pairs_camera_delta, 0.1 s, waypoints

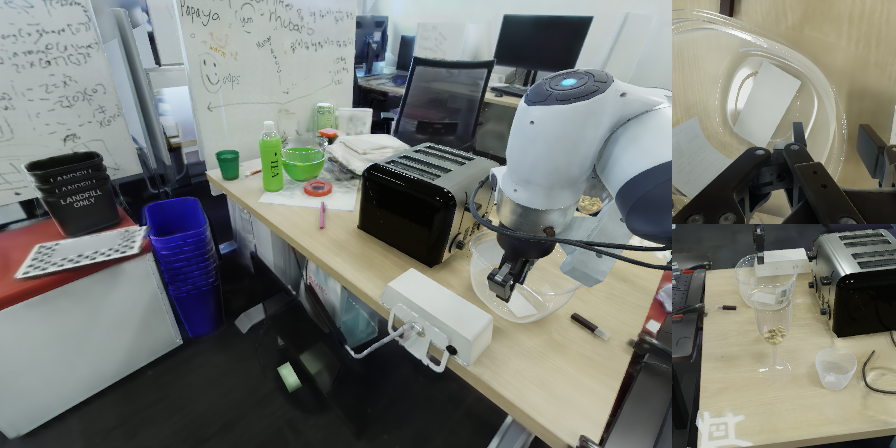R 297 106 551, 20 71 68, -74 56 -37, 42. Camera 468, 3 -84 -54

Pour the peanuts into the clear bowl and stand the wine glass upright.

position x=-5 y=-26 z=-24 rotation rx=-0.1 ry=-1.0 rz=-0.3 grip=-1
